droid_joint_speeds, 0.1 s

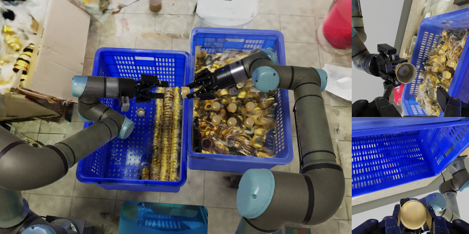R joints 89 -61 76 -67 -31 -112, 580 -43 558, -32 86 -40, -93 -20 31, 42. L joints 65 -61 108 -201 -140 -79, 575 51 558, 19 -93 -30, -25 25 -94, 68. Camera 132 -45 1550, 33 4 -94, 11 -99 0

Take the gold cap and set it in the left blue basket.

[0.10, 0.16, -0.30, 0.62, 0.26, -0.64, 0.99, -0.11, 0.17, -0.01, -1.04, 0.17, -0.86, 0.23]
